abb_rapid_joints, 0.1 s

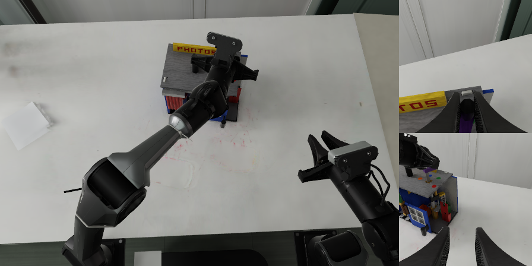R joints 17 32 -35 -2 30 3, 223 -231 304, 89 25 -38, 27 -96 -1, 25. L joints -47 117 -101 48 30 -61, 480 -59 249, 83 -27 -49, -32 -95 0, 12. Camera 4 38 957, 35 -2 -94, -3 -100 1
T_ROB_R: MoveAbsJ [17.5,32.0,-35.0,-1.8,30.0,2.7], vmax, fine, tool0;
T_ROB_R: g_MoveTo 24.6;
T_ROB_L: MoveAbsJ [-47.2,116.6,-101.1,48.5,30.0,-61.0], vmax, fine, tool0;
T_ROB_L: g_MoveTo 12.4;

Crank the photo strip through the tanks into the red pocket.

T_ROB_R: g_MoveTo 25.0;
T_ROB_L: MoveAbsJ [-47.2,117.3,-98.9,51.3,27.7,-64.5], vmax, fine, tool0;
T_ROB_L: g_MoveTo 0.0;
